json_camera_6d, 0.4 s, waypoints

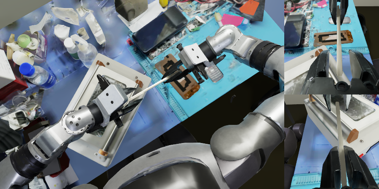R 63 -40 609, -78 53 34, -51 -85 16, 7. L -16 2 588, 77 -35 54, 51 84 -17, 25. Camera 724, 0 -19 -98
{"right": {"position": [0.063, -0.040, 0.609], "rotation": [-0.374, 0.053, -0.926, -0.506, -0.848, 0.156], "gripper": 0.007}, "left": {"position": [-0.016, 0.002, 0.588], "rotation": [0.394, -0.407, -0.824, 0.508, 0.844, -0.174], "gripper": 0.025}}

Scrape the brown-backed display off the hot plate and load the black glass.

{"right": {"position": [0.063, -0.040, 0.609], "rotation": [-0.371, 0.044, -0.928, -0.496, -0.854, 0.158], "gripper": 0.000}, "left": {"position": [-0.031, 0.006, 0.577], "rotation": [0.397, -0.405, -0.824, 0.503, 0.847, -0.173], "gripper": 0.026}}
